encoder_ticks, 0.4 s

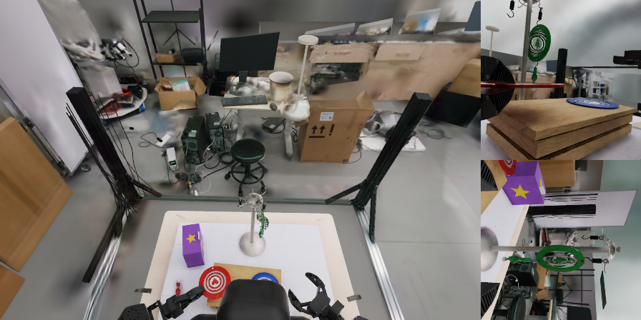R joints 1 -83 67 -119 -26 -50 -26, 292 -184 215, 77 64 0, 64 -77 0, 94. L joints 35 62 -6 -102 -64 -32 43, 272 203 115, 55 -84 -1, -7 -4 -100, 4. Camera -75 20 1256, 71 2 -71, 2 -100 -1
2064,1103,2814,693,1753,1475,1756,94,2448,2749,1975,885,1323,1682,2537,4

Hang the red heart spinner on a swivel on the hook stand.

2059,1116,2811,680,1754,1505,1752,94,2514,2782,2004,792,1636,1653,2338,0
